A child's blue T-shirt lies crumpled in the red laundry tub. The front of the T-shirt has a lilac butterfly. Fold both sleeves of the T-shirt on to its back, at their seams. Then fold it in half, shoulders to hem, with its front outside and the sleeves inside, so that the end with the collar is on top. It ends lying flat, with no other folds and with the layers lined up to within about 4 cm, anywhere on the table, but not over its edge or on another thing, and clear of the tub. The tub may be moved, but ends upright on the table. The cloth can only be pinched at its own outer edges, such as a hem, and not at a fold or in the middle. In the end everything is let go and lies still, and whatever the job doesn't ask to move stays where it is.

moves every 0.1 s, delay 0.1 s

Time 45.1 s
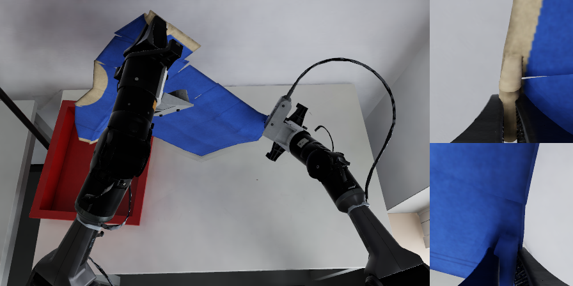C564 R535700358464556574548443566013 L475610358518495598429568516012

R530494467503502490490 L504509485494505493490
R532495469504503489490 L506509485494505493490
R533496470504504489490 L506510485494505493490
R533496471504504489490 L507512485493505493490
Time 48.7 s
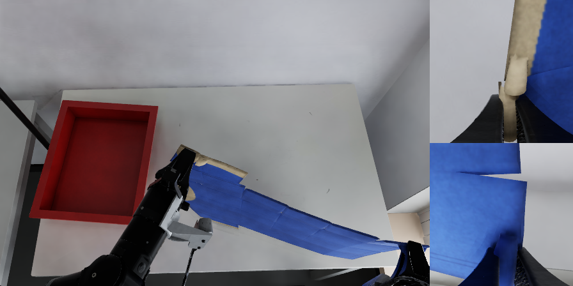C564 R583659278528515595505401514013 L487638314541515590481598492012

R508498518497501499490 L499510506500493506490
R508498518497501499490 L499510506500493506490
R509498519497501500490 L500510506500494506490
R509498519497501500490 L502509506501495505490
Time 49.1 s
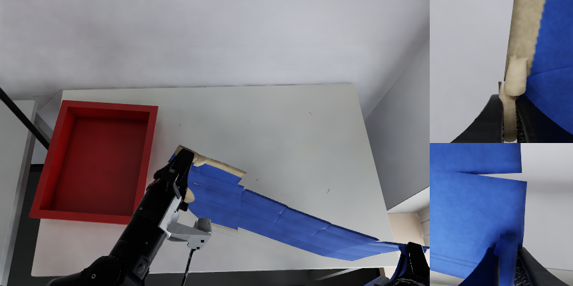C564 R583658277528515595504401514013 L486638314539515591480598492012

R508498517 L503507504501497504490
R506499513 L502504503500498502490
R504499508 L500502501
R502500504
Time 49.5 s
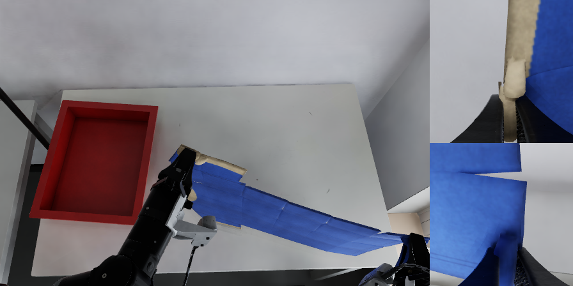C564 R585658281529517594504401516013 L487640315536516592477597492012

hold
hold
hold
hold
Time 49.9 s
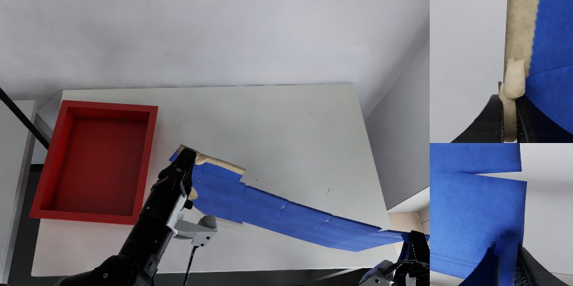C564 R585658282529517594504401516013 L487641315535517592476597492012

hold
hold
hold
hold
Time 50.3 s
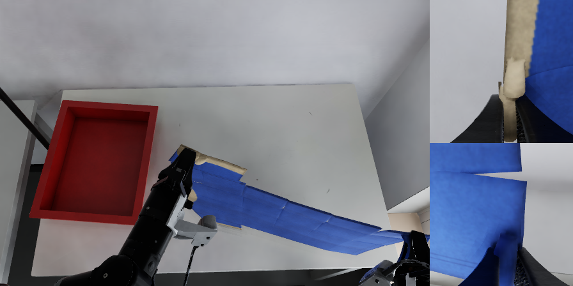C564 R585658282529517594504401516013 L487641315535517592477597492012

hold
hold
hold
hold
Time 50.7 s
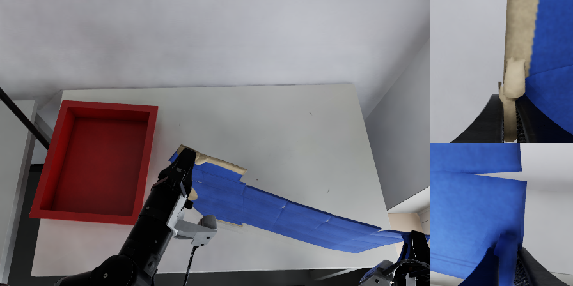C564 R585658282529517594504401516013 L487641315535517592477597492012

hold
hold
hold
hold
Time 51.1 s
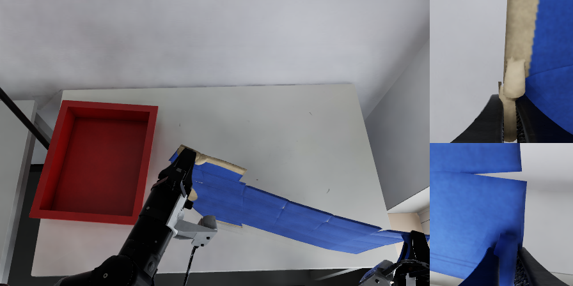C564 R585658282529517594504401516013 L487641315535517592477597492012

hold
hold
hold
hold
hold
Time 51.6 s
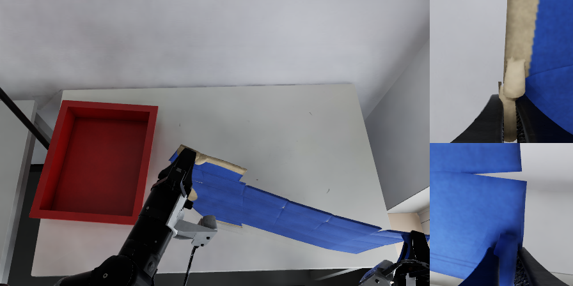C564 R585658282529517594504401516013 L487640315535517592477597492012

hold
hold
hold
hold
hold
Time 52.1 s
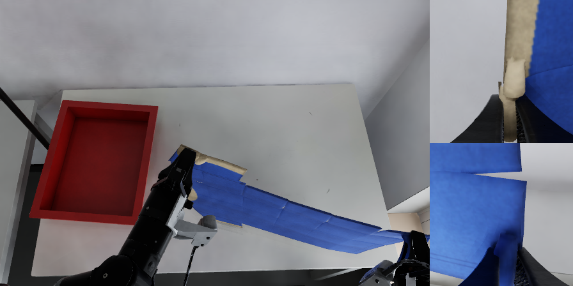C564 R585658282529517594504401516013 L487640315535517592477597492012

hold
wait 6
R504505513499500501490 L503507510499499501490
R508511526497499501490 L507513520497498501490
R512514537496498501490 L511519527496497501490
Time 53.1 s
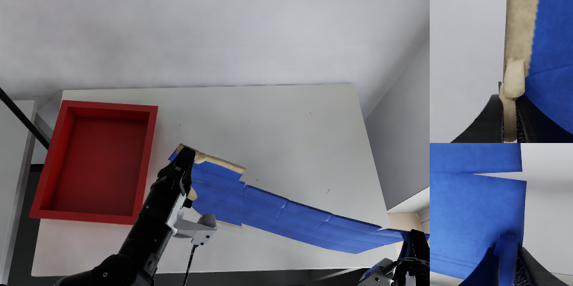C564 R586659284529518594504402517013 L486641317534517593477597491012

R511519538495498501490 L515524526495498502490
R510522535495499501490 L515525523496499501490
R509524532495500501490 L512525521496499501490
R508521534496499501490 L511527523495498501490
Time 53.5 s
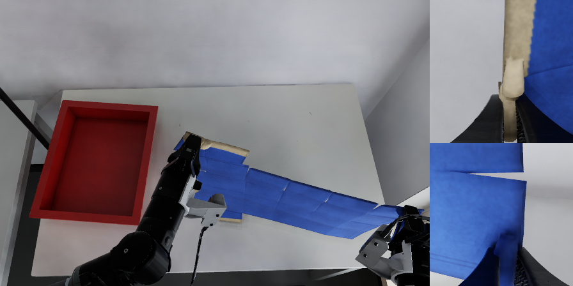C564 R590667296527526593506403525013 L489647325529521593476596486012

R507516537497498501490 L510529526495498502490
R507512536498498500490 L510530526494498502490
R507508537498497500490 L509524527495498500490
R507506538498497501490 L508517528495498499490
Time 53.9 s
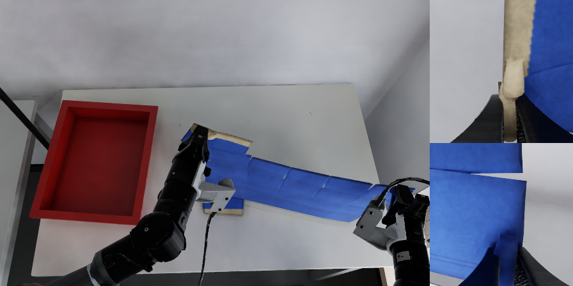C564 R593674309525533591506406533013 L492656334525526593473594481012

R507504539498496501490 L507511529495497498490
R506501539499496501490 L505508528496497498490
R505499538499496500490 L504508528496497498490
R504499537499496501490 L504508527496498498490
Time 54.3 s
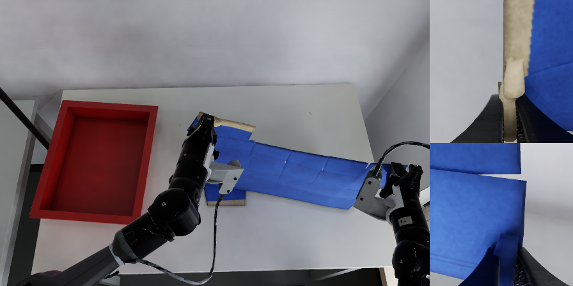C564 R595681323520541589506409540013 L494662344520531593473593475012

R503501537499497501490 L504509526496498498490
R502500536499496501490 L503511526496498498490
R502500535500497501490 L503511525497498497490
R500503533499496500490 L502514524496498497490
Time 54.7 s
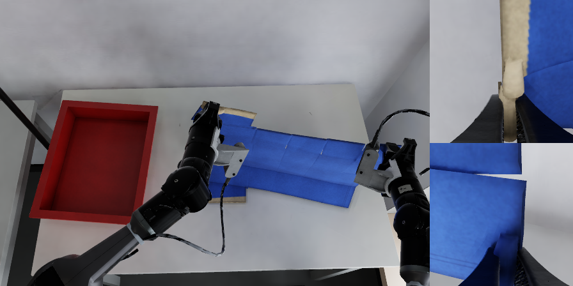C564 R598687338517548586507412548013 L496668354515536592473591469012

R498506530499497500490 L503516523496499497490
R496507529498497500490 L502517522496499496490
R495507527498497501490 L501518522496499496490
R495507527498497501490 L499518522495498496490
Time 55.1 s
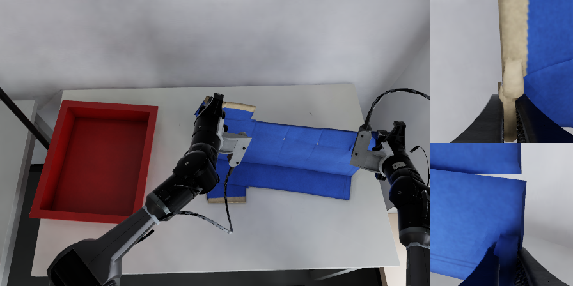C564 R600697350514555582506417555013 L498679363512541590472589463012

R495507526498497501490 L497518522494498496490
R495504527498496501490 L497516522494498496490
R494502528498496501490 L498514522494498495490
R493500529499496501490 L499513522494498495490
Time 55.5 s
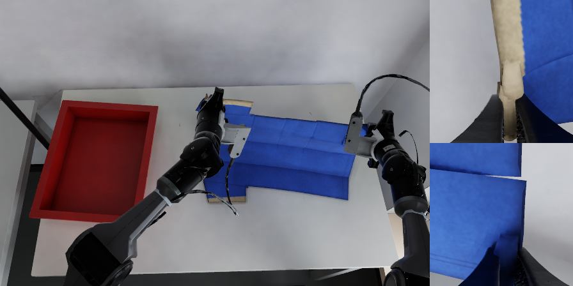C564 R600709361511563577506422563013 L497690371508549587472585455012

R492499528499496501490 L499510523495498494490
R492498528499495501490 L499509523495499495490
R492497527499495501490 L499507523495499495490
R491495527499495500490 L499506523496499494490
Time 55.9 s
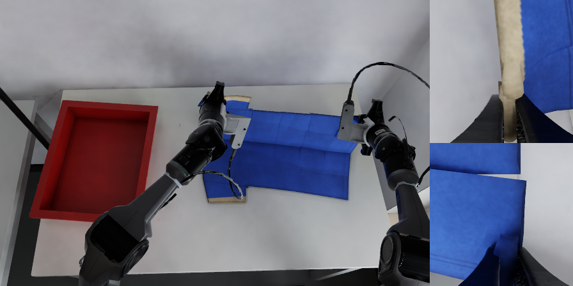C564 R601720373508568572506427568013 L498701380505556583473581448012

R491494527499495500490 L499505522497499494490
R490489523500496500490 L499501519498499494490
R490488523500496501490 L500499520498499494490
R490487524501496501490 L500498522498498493490
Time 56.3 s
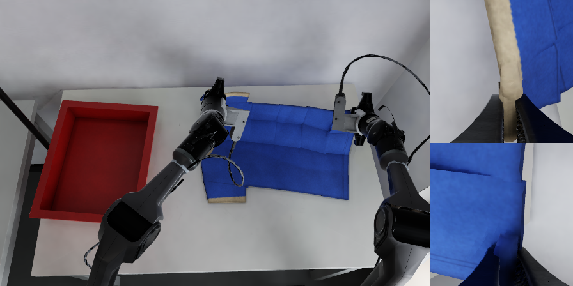C564 R600731383505573568504432573013 L498712389504561579473577442012

R491478517502497501490 L500490515500499493490
R491476516502497500490 L499489514500499493490
R491472517503497500490 L499486514501499493490
R491471517503497500490 L500485515502499492490
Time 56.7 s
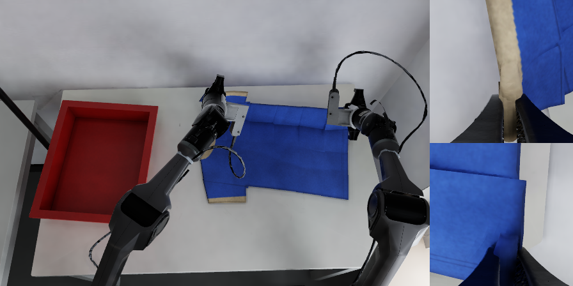C564 R600740391503576565503435576013 L498721395502564577474574439012

R491465510504498500490 L500479509502500493490
R492462508504498500490 L500477507503500493490
R491466505503498501490 L501474506503500492490
R492468505 L501473507503500492490
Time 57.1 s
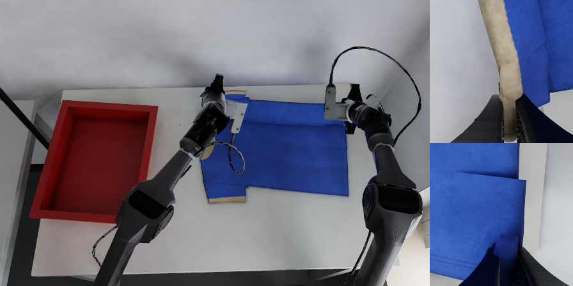C564 R600742397503576565502435576013 L497726399500565576474573437012

R491470502501498501490 L501473506503500492490
R490472500 L501472505503501492490
R490474498 L501470504504501492490
R490475497 L502469504504501492490
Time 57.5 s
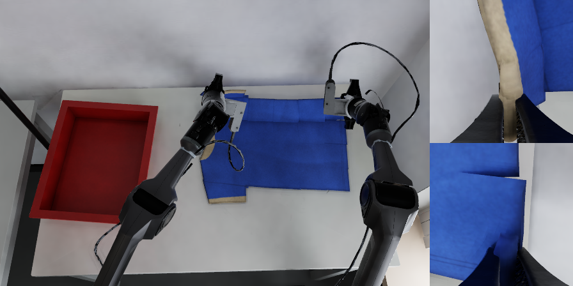C564 R600742401503574567502433574013 L497730402500566575474572436012

R491477496498498501490 L503468505504501492490
R491478494497498501490 L503466504504501492490
R491478492497498501490 L502465501504501492490
R491478489497498502490 L502463500504501492490
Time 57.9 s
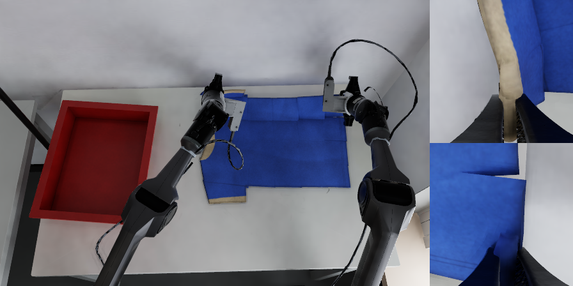C564 R600742404503574567501433574013 L497732403500567574474572436012

R490477488498498502490 L503461500505501492490
R490477488498498502490 L504460500505501492490
R490477488498498501490 L504460500505501492490
R490477488498498501490 L503462500505501493490
